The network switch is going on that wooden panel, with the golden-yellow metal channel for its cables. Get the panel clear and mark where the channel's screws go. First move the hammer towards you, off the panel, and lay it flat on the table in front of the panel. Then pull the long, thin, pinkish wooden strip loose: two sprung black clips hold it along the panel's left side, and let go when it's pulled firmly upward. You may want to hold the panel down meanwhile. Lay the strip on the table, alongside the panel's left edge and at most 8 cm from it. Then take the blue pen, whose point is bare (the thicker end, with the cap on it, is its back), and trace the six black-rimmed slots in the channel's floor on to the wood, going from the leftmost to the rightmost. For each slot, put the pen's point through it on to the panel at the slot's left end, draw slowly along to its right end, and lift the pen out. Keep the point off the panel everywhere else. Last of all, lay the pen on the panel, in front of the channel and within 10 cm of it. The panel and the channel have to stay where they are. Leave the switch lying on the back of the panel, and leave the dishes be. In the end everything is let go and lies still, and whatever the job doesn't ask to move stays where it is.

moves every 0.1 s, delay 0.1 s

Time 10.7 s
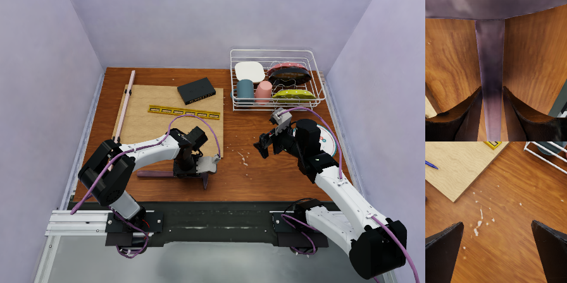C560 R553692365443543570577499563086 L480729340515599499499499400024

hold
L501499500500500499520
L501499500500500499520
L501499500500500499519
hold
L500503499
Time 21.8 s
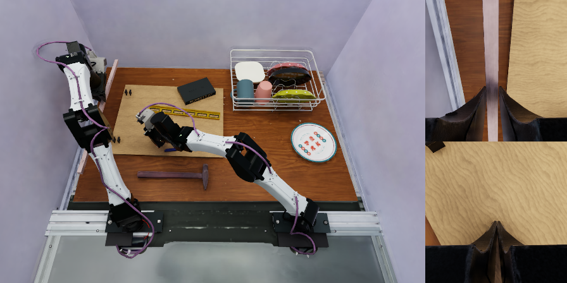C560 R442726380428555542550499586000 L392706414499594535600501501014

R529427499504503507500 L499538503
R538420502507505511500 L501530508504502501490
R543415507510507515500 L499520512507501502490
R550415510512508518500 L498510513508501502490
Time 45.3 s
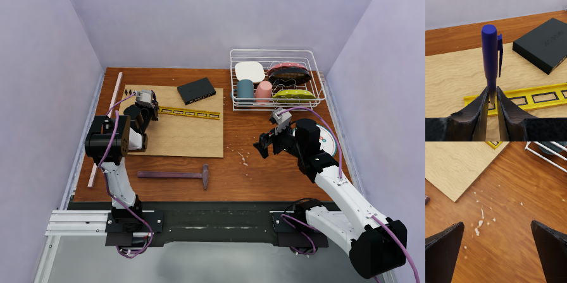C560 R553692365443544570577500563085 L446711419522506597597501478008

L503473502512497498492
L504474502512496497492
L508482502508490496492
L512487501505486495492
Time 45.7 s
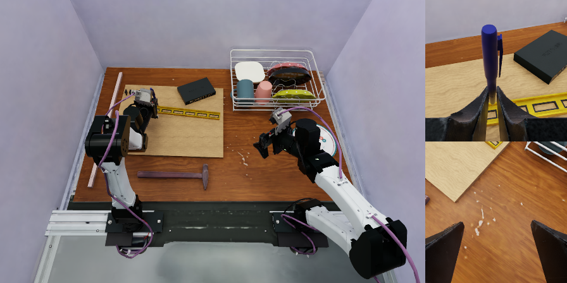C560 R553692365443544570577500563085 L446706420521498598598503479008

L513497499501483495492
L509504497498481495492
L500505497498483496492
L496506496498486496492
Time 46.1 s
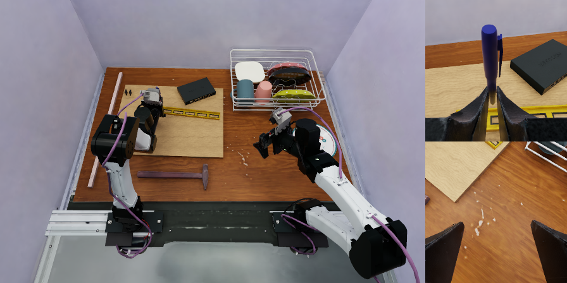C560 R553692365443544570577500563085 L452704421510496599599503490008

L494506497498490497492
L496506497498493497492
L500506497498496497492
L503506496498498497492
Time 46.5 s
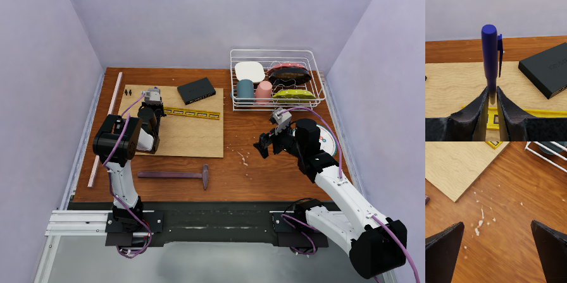C560 R553692365443544570577500563085 L450704421501496600600502500008

L505505496498499497492
L504505497
L502505497
L500505497
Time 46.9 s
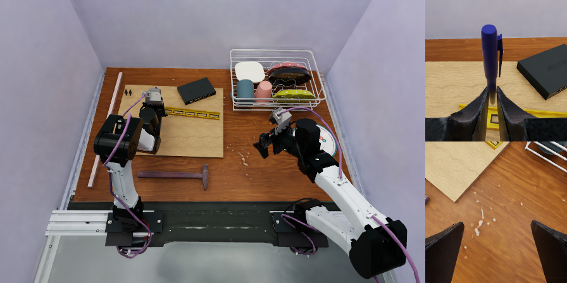C560 R553692365443544570577500563085 L451705420499496600600500501008

L499505498
L500505498
L500504498
L500502498
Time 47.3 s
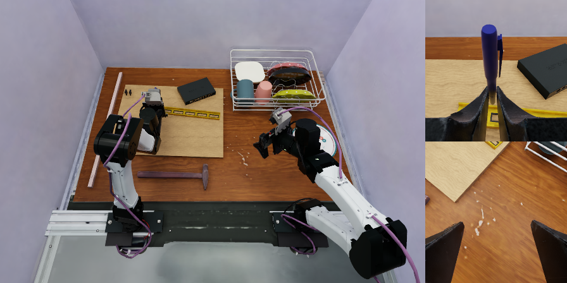C560 R553692365443544570577500563085 L450705420499497600600499501008

hold
hold
hold
hold
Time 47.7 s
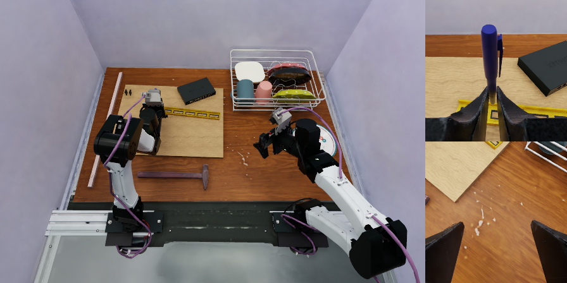C560 R553692365443544570577500563085 L450706420499498600600499501008

hold
L503506500498502501492
L507512499495504502492
L507517498493504502492
L506520497491504502492
L505521497491504502492
L504521496491503502492
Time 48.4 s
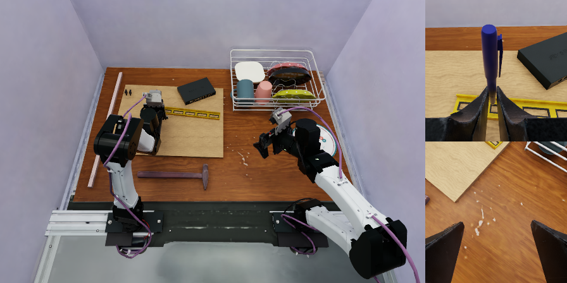C560 R553692365443544570577500563085 L451710419500504600600500500008

L508515497494505502492
L511513497494507501492
L513513497494509501492
L515514497494510501492
L517513497494511501492
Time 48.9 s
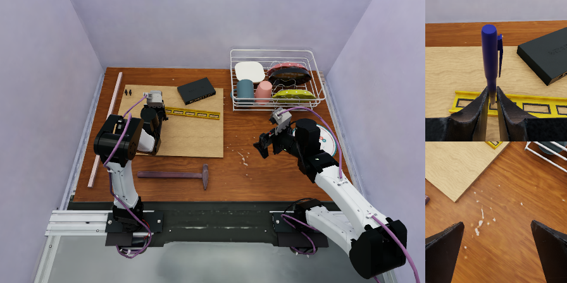C560 R553692365443544570577500563085 L451711419501506600600501499008

L519513496494512501492
L519514496494512500492
L520514496494513500492
L521513496494513500492
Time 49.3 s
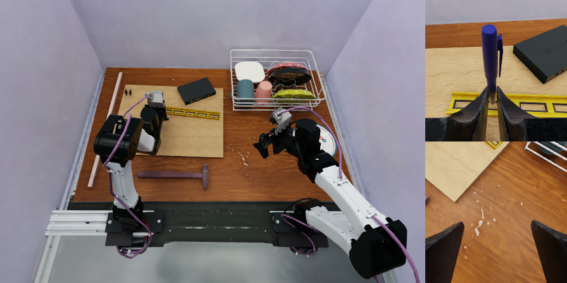C560 R553692365443544570577500563085 L453711419504506600600501496008

L521513495494513500492
L521513495494513500492
L521513495494514500492
L522513494494514500492
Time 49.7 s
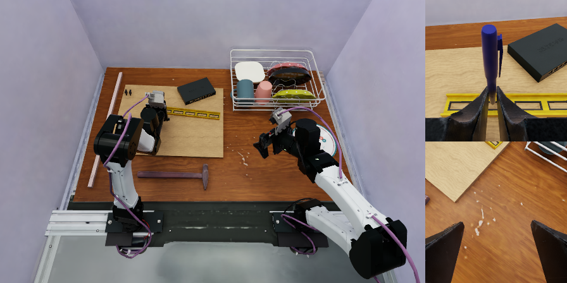C560 R553692365443544570577500563085 L455711419509506599600501491008

L522513494494514499492
L521513494494513499492
L521514494494513499492
L521513494494513499492
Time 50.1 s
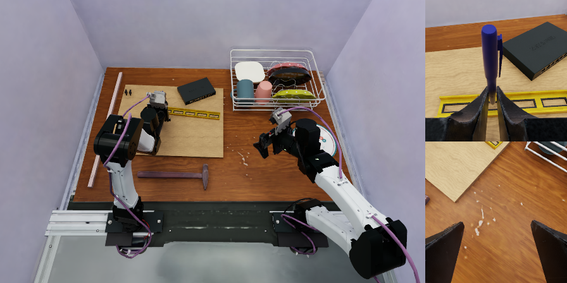C560 R553692365443544570577500563085 L457711418514506599599502486008

L521513493494513499492
L518509495496511499492
L515505496498509499492
L512501498500507499492
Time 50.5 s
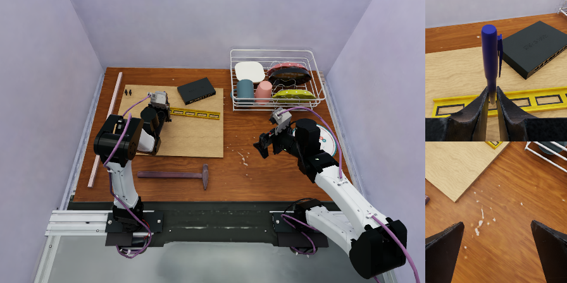C560 R553692365443544570577500563085 L459711418518506598598501482008

L509497499501506499492
L506486501506503498492
L504476503511502497492
L505473504512500497492
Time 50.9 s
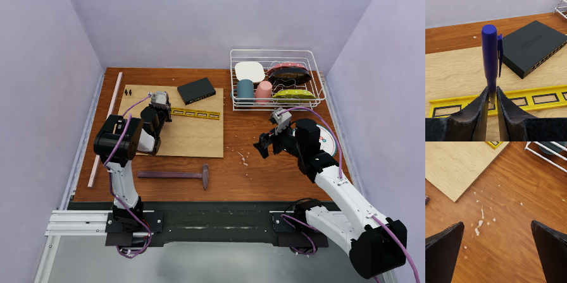C560 R553692365443544570577500563085 L460711418520505598598501480008

L506470504513499496492
L509479503509493497492
L509486503506487496492
L508494502502482497492
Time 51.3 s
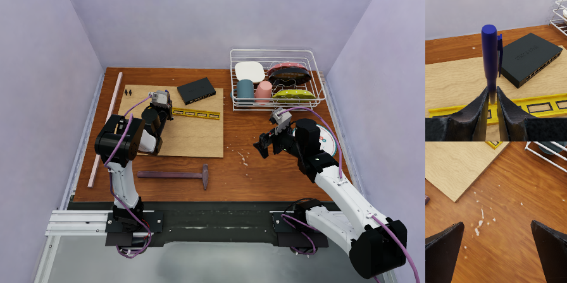C560 R553692365443544570577500563085 L463706418519498598598501481008

L504499502500480497492
L497498504500482498492
L492497506500486498492
L491495507501490498492
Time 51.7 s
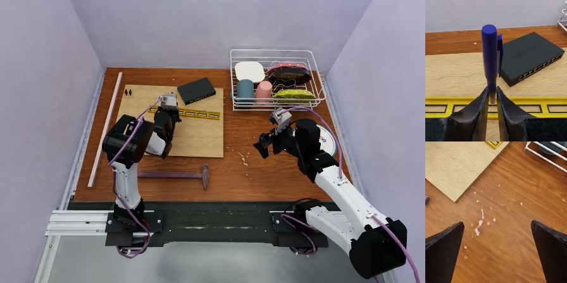C560 R553692365443544570577500563085 L467708416506500600600501494008

L493493507502493498492
L497492507502496498492
L500492507503498499492
L501492507503499499492
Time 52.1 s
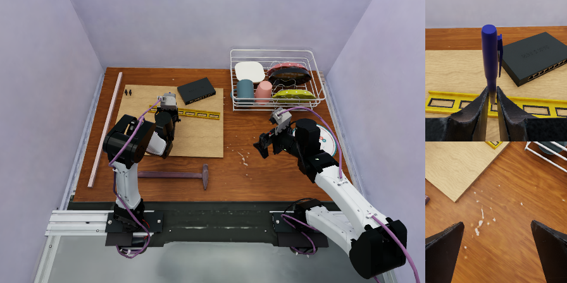C560 R553692365443544570577500563085 L464708416500501600600500500008

L502493506
L502494504
L501496502
L501497501
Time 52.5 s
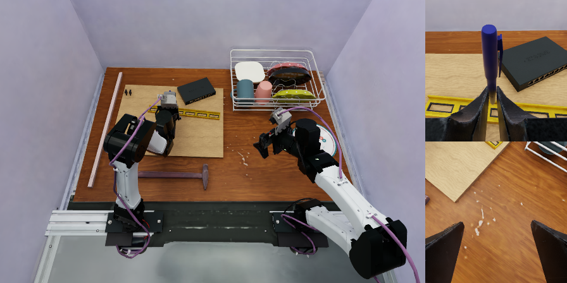C560 R553692365443544570577500563085 L464707418499499600600500501008

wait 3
L500498500
L500498500
L500498500
hold
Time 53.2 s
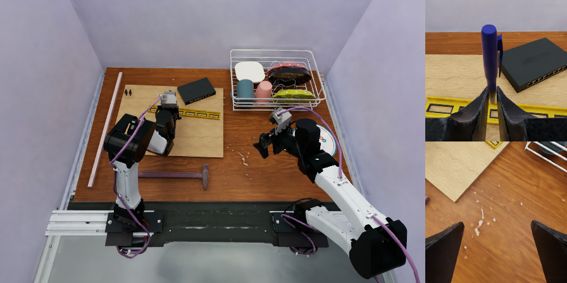C560 R553692365443544570577500563085 L465707418499499600600500501008

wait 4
L500500499
L500501498
L500501498
L501501497
L501501497
L501502497
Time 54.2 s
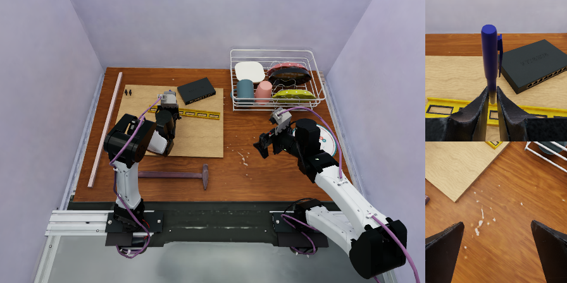C560 R553692365443544570577500563085 L465706418499498600600499501008

L500502497
L499502497
L499502497
L499502497
L499502497
L499502497
L500501498
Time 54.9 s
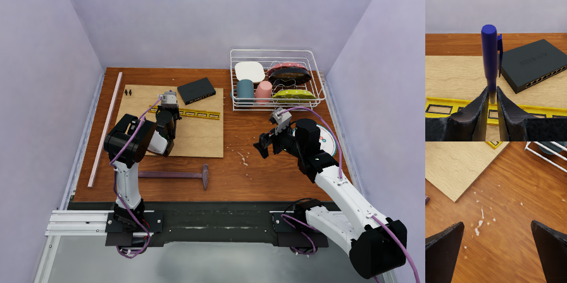C560 R553692365443544570577500563085 L465707418499498600600499501008

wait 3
L502503500498501500492
L503508499496502501492
L503513498494502502492
L503517498492502503492
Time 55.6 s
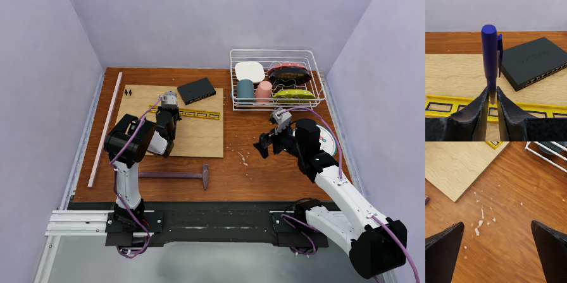C560 R553692365443544570577500563085 L465707417499499600600500501008

L502520497490502503492
L502522496489502503492
L505518497491504503492
L509512497494506501492
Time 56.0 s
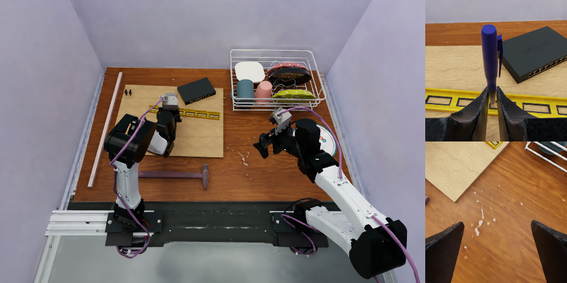C560 R553692365443544570577500563085 L465711417499504600600502501008

L511511497494508501492
L513511497494509501492
L515512497494510501492
L516511497494511501492
L517511496494511501492
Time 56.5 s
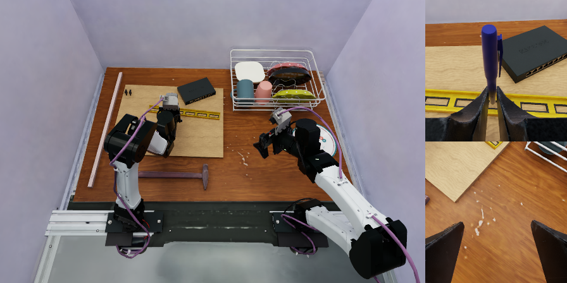C560 R553692365443544570577500563085 L466711417501504600600502499008

L517511496494512501492
L517512496494512501492
L517512496494512501492
L517512495494511501492
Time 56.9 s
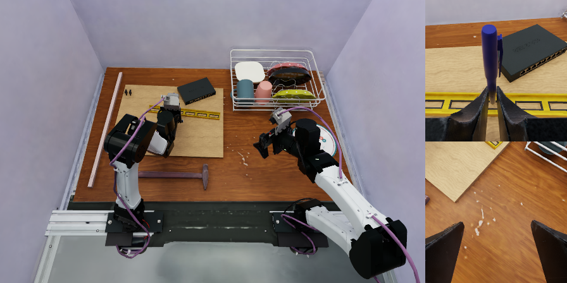C560 R553692365443544570577500563085 L468711417506505600600502494008

L517512495494512500492
L518512495494512500492
L518512495494512500492
L517512494494511500492
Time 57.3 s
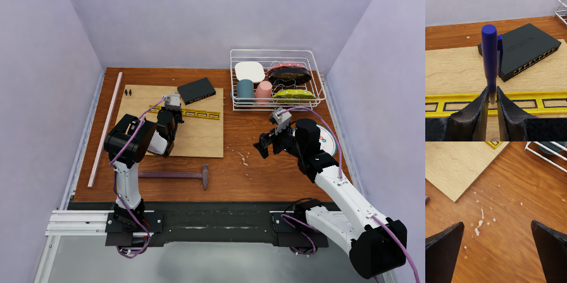C560 R553692365443544570577500563085 L470711417511505599599502489008

L517512494494512500492
L518512494494512500492
L518512494494512500492
L514508495495509500492
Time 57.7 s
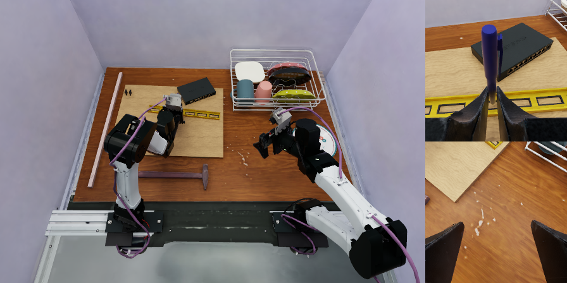C560 R553692365443544570577500563085 L472711416516505599599502484008

L512504496497508499492
L509500498499506499492
L507496499500505498492
L505486500505503497492
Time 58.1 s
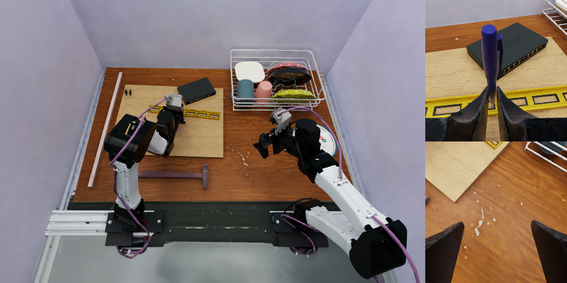C560 R553692365443544570577500563085 L474711416519504598598502481008

L504475502509502495492
L505472503511501495492
L506472503511499494492
L509480503507493495492
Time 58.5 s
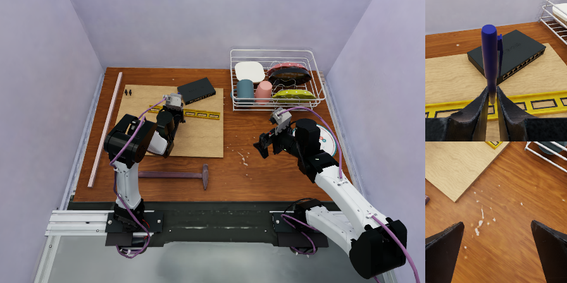C560 R553692365443544570577500563085 L474707416519499598598501481008

L510488503503488495492
L509498503499484496492
L506503505497482497492
L499507507496484499492
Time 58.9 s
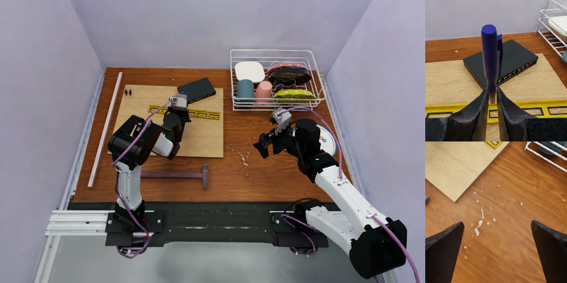C560 R553692365443544570577500563085 L479704415512495599599499488008

L495513506494487500492
L493514506495491501492
L495511506496495500492
L499508506497497500492
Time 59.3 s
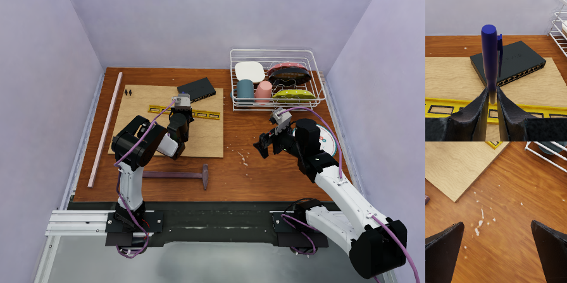C560 R553692365443544570577500563085 L478704415500496600600499500008

L502507506
L503506506
L503506505
L502505502
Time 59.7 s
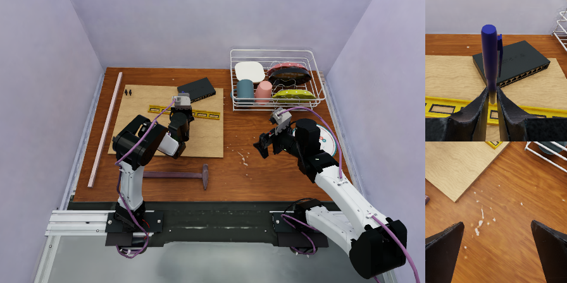C560 R553692365443544570577500563085 L478705416498497600600498502008

L501504501
hold
hold
hold
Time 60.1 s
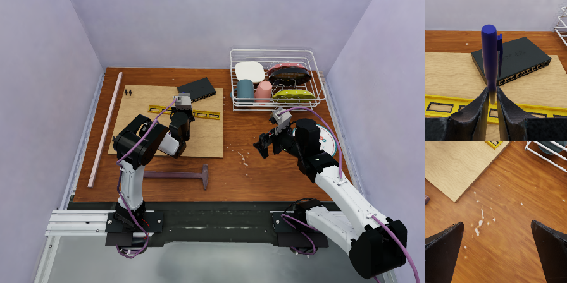C560 R553692365443544570577500563085 L478707416498499600600499502008

L500498500
L500498500
L500498500
L500498500
L500498500
L500498500
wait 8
L503503499498503501492
L506509499496505502492
L506513498494505503492
L504517497493504504492
L502519497492503505492
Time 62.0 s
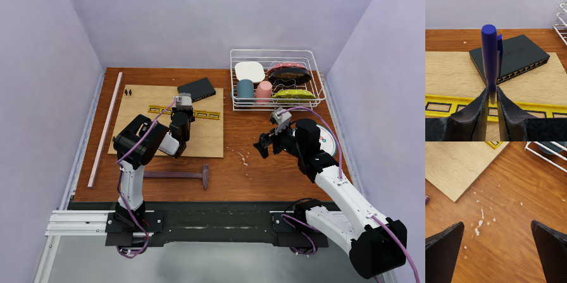C560 R553692365443544570577500563085 L479708416500501600600500500008

L501519497491502505492
L505517497493504504492
L508512497494506503492
L511510497496508502492
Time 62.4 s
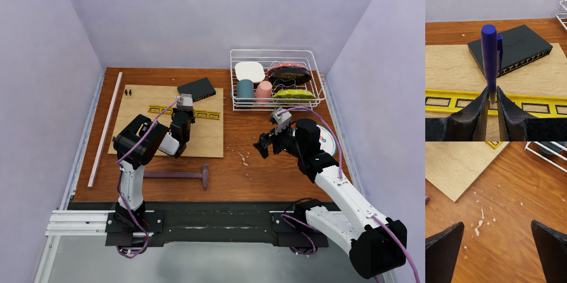C560 R553692365443544570577500563085 L479711416501505600600502499008

L512510497495509502492
L514510497495510502492
L515510496495510502492
L515510496495510502492
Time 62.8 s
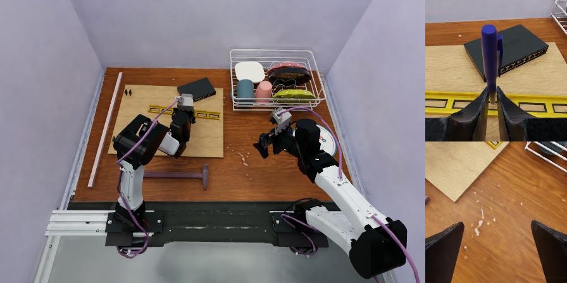C560 R553692365443544570577500563085 L481711416504505600600502496008

L514510496495510502492
L515510495495511502492
L515511495495511502492
L515510495495511502492
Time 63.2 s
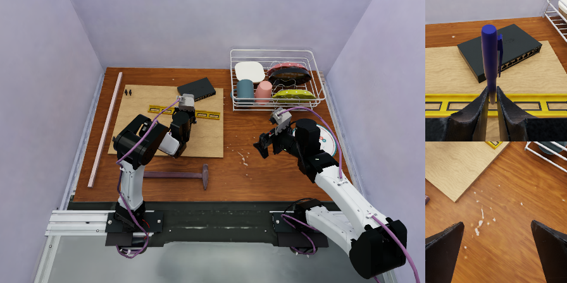C560 R553692365443544570577500563085 L483711416508505600600502492008

L516511494495511502492
L516511494495511501492
L516511494495511501492
L516511494495511501492
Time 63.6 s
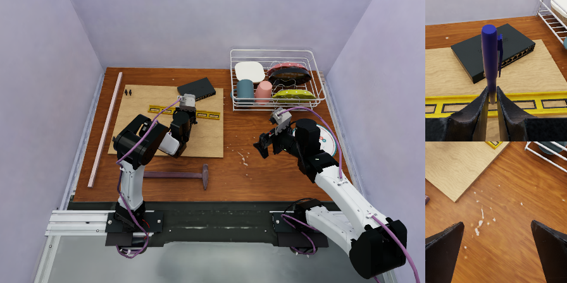C560 R553692365443544570577500563085 L485711416512505599599502488008

L516511493495512501492
L516511493495512501492
L516511493495512502492
L512508494497509501492
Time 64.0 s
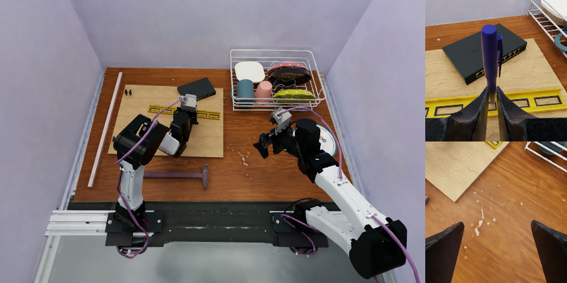C560 R553692365443544570577500563085 L487711415518505598598501482008

L509504496498506500492
L508501496500506499492
L507497497501505499492
L506486499506504497492
L506476500510503494492
L507473501511502493492
L507473501511500493492
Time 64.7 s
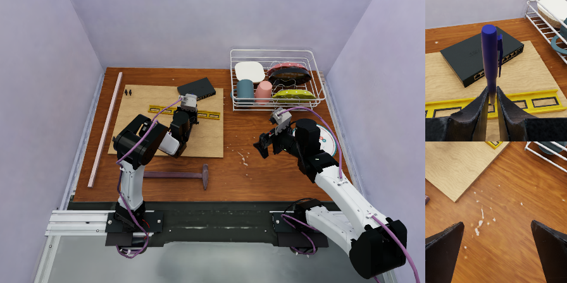C560 R553692365443544570577500563085 L488709416519502598598500481008

L508484500506493495492
L509492501503487496492
L509501500499483498492
L504511499496481499492
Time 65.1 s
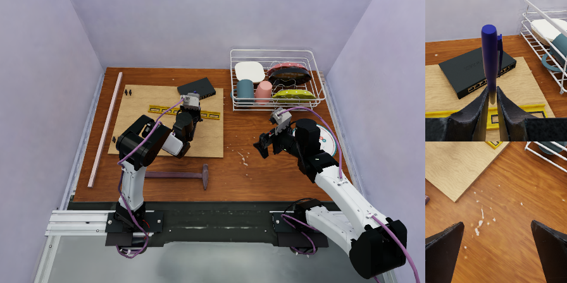C560 R553692365443544570577500563085 L492703416515494599599497485008

L496515499494484501492
L491517499494487502492
L489516500494491502492
L492514500495494502492
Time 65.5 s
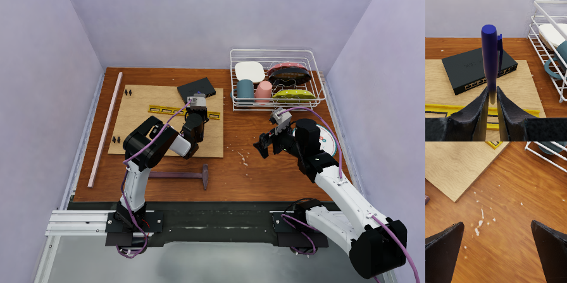C560 R553692365443544570577500563085 L494703415502495600600496497008

L496512500496497502492
L498511500497498502492
L500510500497499502492
L500510500497499502492
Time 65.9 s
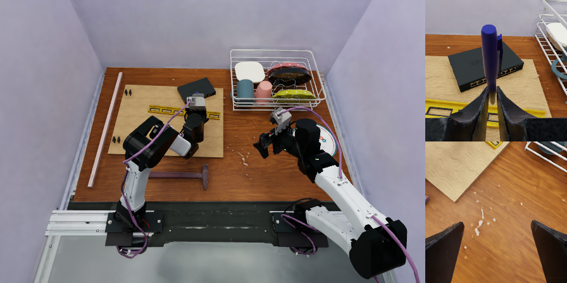C560 R553692365443544570577500563085 L492704415499496600600496501008

L501509500497500501492
L500506500
L500503500
hold
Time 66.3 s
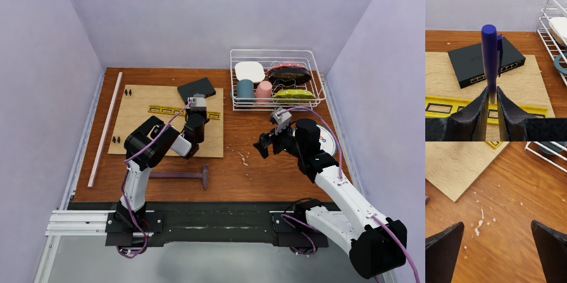C560 R553692365443544570577500563085 L492706415498499600600497501008

hold
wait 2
L503505500498502502492
L506512499495505504492
L505515498494504505492
